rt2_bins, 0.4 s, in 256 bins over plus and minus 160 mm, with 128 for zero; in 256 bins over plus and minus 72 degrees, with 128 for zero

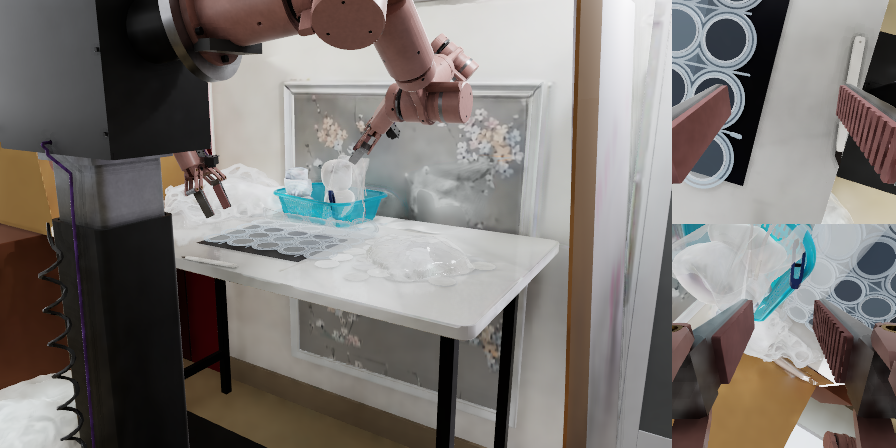R 569 -82 209, 17 68 -71, -84 -28 -47, 39. L 275 97 100, 16 -38 -91, -96 -29 -5, 68. Camera -573 -794 358, 80 55 -24, 56 -83 -1

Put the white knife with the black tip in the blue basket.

0 128 128 128 128 128 128 129 81 132 130 128 132 112 43
